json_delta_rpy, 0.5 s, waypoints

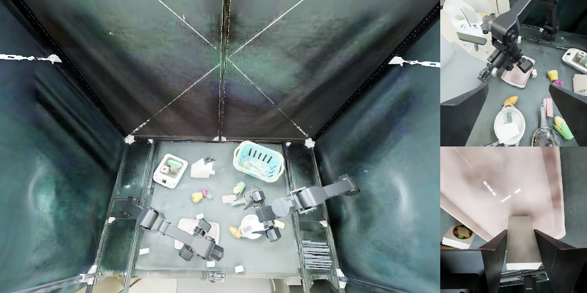R 148 -134 45, -21 -31 -93, 82 -57 1, 33. L 101 124 310, 22 -74 -63, -96 -29 0, 86. Camera 175 -16 1127, -44 3 -90, 2 100 2

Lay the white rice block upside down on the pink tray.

{"right": {"position": {"x": -0.9, "y": -1.6, "z": 9.5}, "rotation": {"roll": 12.1, "pitch": -8.2, "yaw": -0.7}, "grip": 0.00}, "left": {"position": {"x": 0.0, "y": 0.0, "z": 0.1}}}
